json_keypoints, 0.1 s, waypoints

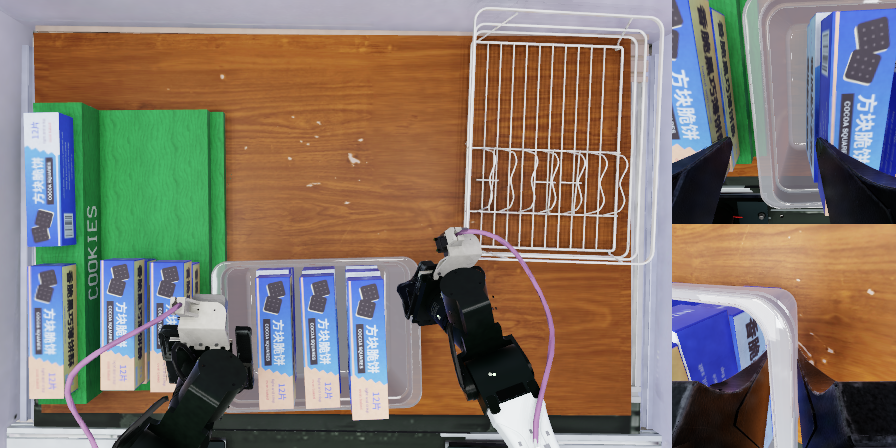R 337 -115 105, 44 38 -82, 3 -91 -40, 17. L 258 178 191, 48 1 -88, -2 -100 -2, 67. Camera 452 8 971, -2 0 -100, 2 -100 0
{"right": {"points": [284.4, -160.7, 203.4, 336.2, -98.5, 112.9, 337.4, -132.3, 97.9]}, "left": {"points": [199.5, 176.8, 295.6, 256.9, 134.1, 189.9, 258.2, 221.2, 191.3]}}

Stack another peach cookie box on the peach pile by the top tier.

{"right": {"points": [285.3, -160.9, 204.4, 337.4, -106.5, 110.5, 338.1, -125.3, 102.2]}, "left": {"points": [195.2, 138.1, 305.5, 254.3, 98.8, 199.3, 251.0, 186.2, 201.2]}}
